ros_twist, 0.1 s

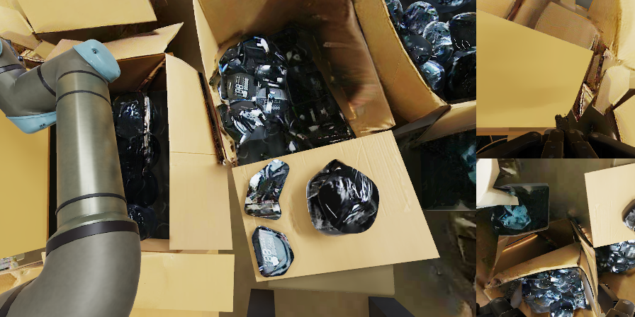R 378 -285 610, 48 1 -88, 2 100 2, 87. L 749 853 337, 25 64 -73, 94 0 33, 0. Camera 454 196 847, 12 12 -99, 1 -99 -12

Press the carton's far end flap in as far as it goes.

right_twist: {linear: {x: 0.000, y: 0.000, z: 0.000}, angular: {x: 0.00, y: 0.00, z: 0.00}}
right_gripper: {position: 0.087}
left_twist: {linear: {x: 0.188, y: -0.071, z: -0.038}, angular: {x: -0.16, y: -0.56, z: 0.04}}
left_gripper: {position: 0.000}
